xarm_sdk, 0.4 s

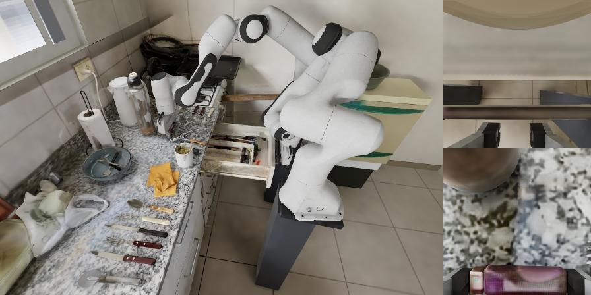R 638 6 11, -3 0 -100, 6 -100 0, 77. L 46 -55 -127, 14 2 -99, 6 -100 -1, 26. Camera 169 837 694, 17 -73 -67, -97 -23 0
right.set_servo_cartesian([638.4, 5.7, 11.2, -179.8, 1.9, 3.2])
right.set_gripper_position(844)
left.set_servo_cartesian([45.6, -55.5, -127.0, -179.5, -8.0, 3.4])
left.set_gripper_position(286)

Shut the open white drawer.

right.set_servo_cartesian([639.0, 4.9, 26.6, -179.9, 1.8, 3.3])
right.set_gripper_position(850)
left.set_servo_cartesian([75.1, -54.8, -127.0, -179.6, -8.1, 3.4])
left.set_gripper_position(288)
